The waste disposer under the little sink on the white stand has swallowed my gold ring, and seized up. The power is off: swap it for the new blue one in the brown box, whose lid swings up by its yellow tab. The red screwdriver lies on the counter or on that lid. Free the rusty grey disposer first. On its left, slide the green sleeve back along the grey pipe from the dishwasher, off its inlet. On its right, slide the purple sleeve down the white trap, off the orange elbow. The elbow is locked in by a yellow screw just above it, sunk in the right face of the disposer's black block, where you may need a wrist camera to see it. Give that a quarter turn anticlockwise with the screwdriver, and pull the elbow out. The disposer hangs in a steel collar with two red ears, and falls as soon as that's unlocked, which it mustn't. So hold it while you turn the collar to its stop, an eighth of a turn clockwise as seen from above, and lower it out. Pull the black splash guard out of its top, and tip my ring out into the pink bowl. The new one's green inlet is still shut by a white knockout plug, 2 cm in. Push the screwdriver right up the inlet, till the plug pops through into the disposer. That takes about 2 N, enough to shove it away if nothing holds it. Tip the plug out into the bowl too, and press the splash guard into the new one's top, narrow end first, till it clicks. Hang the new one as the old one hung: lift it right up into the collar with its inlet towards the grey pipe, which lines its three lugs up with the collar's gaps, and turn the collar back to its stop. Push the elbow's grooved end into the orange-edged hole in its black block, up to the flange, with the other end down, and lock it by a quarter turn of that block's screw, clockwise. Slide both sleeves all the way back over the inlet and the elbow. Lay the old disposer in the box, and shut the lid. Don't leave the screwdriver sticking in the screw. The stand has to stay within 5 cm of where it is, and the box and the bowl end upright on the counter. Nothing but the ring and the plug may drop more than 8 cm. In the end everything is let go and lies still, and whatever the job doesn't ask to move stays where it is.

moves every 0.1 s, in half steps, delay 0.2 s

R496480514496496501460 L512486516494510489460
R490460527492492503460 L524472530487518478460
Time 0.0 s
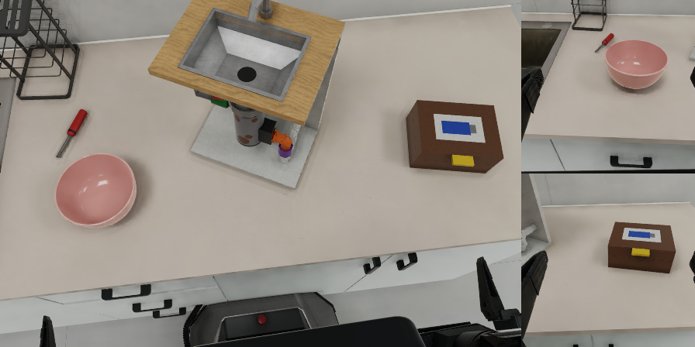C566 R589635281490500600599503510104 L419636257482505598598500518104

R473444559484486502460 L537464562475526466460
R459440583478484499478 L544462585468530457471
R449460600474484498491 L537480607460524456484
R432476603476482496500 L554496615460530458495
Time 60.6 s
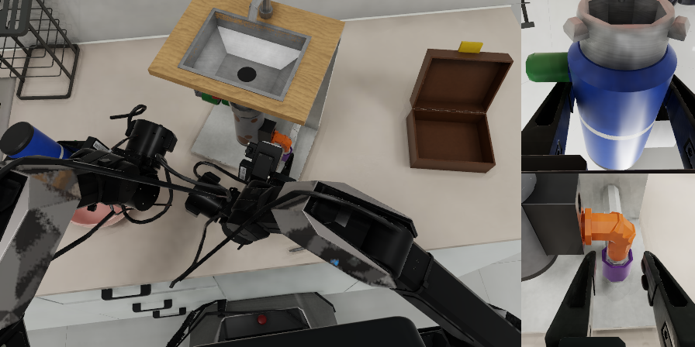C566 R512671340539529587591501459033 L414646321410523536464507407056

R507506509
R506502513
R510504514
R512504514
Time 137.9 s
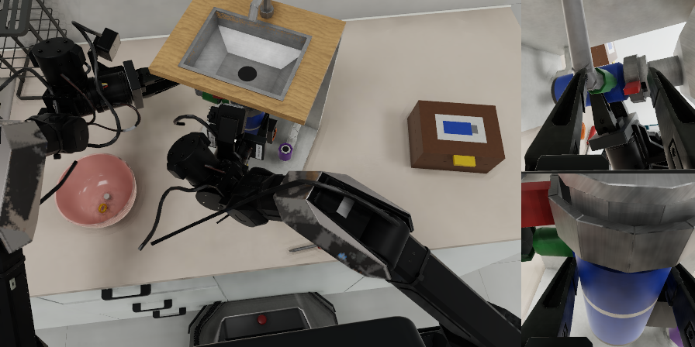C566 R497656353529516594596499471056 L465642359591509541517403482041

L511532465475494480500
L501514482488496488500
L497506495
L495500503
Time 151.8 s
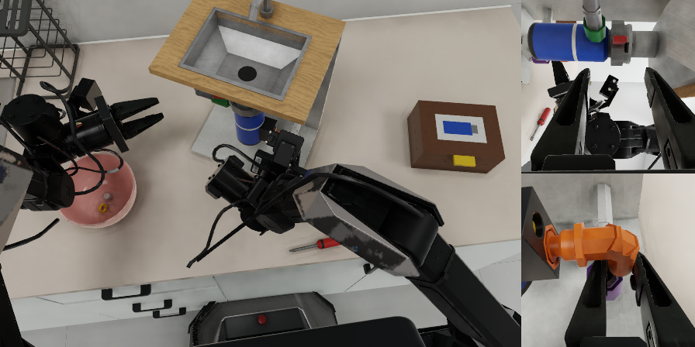C566 R517673344535537586591508459017 L457643345590503544502400503037

R487500504
R487502504
R485500504
R488500502
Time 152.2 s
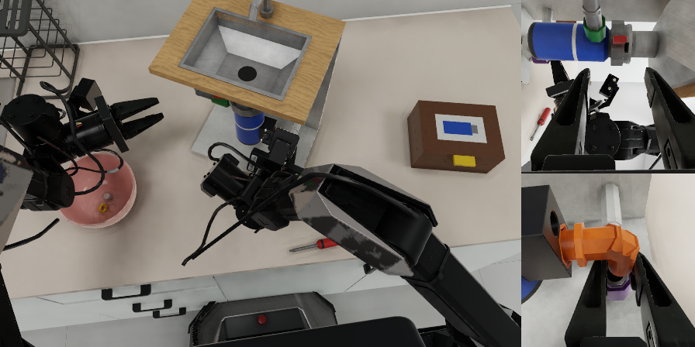C566 R515673345535537586591508459017 L457643345590503544502400503037

R487500504
R485500504
R485500504
R485500504
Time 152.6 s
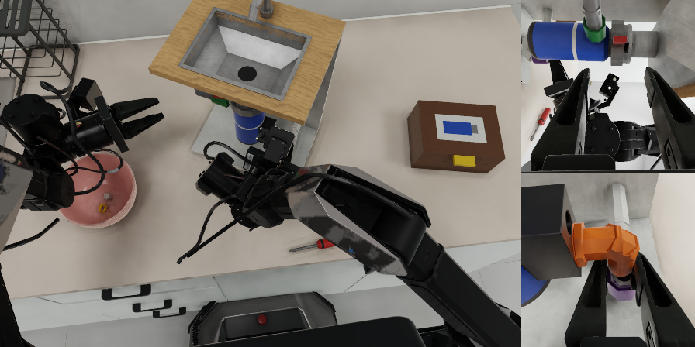C566 R514673345537537585591506459017 L457643345590503544502400503037

R500500500500500500490
hold
hold
hold
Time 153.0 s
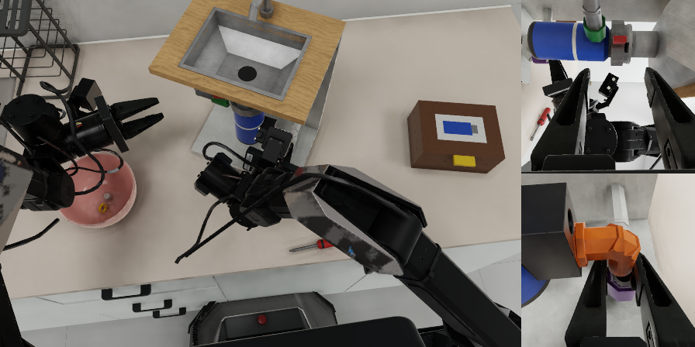C566 R514673345537536585591505458017 L457643345590503544502400503037

R498500502500500500514
R498500502500500500513
R498500500500500500509
hold
hold
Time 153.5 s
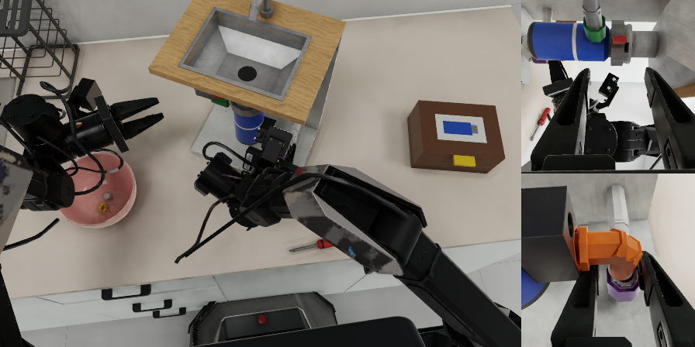C566 R514673345537536585591505458028 L457643345590503544502400503037

hold
R490492482
R483484465
R478470440483488493500
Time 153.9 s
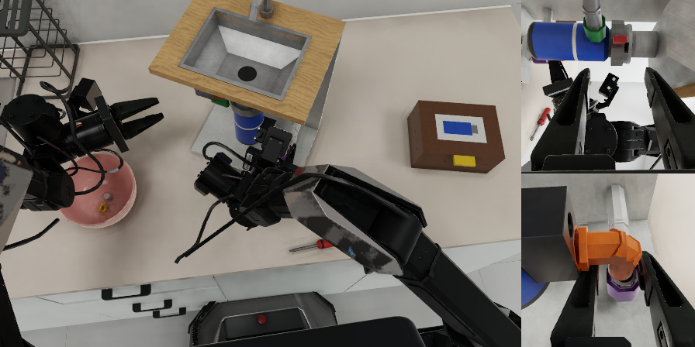C566 R513673344538537585590506457029 L457643345590503544502400503037

R481462426466480487500
R493456436456472485513
R503458450452464485513
R515460452453462487507
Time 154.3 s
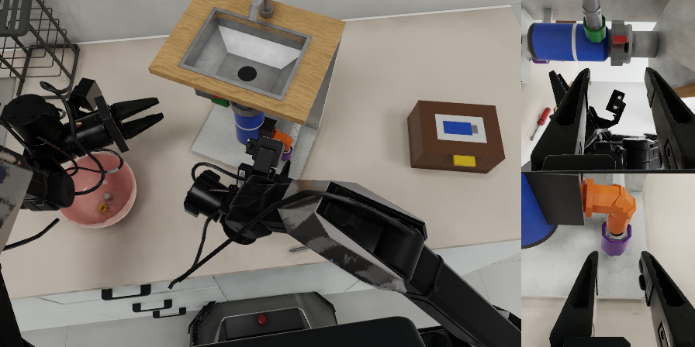C566 R509670332530553580595490471036 L457643345590503544502400503037

R520460448455460489500
R519460442457456492500
R521458440461454492500
R522458434462450496500
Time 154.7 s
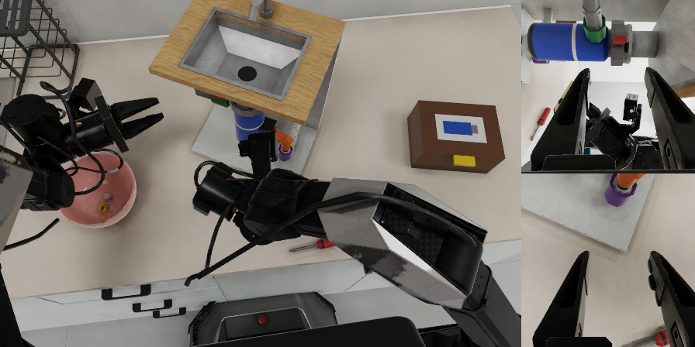C566 R510664321512577563597477509042 L457643345590503544502400503037

R522458431464450499500
R525456427469448502500
R525456425471444506500
R526468431473444508500
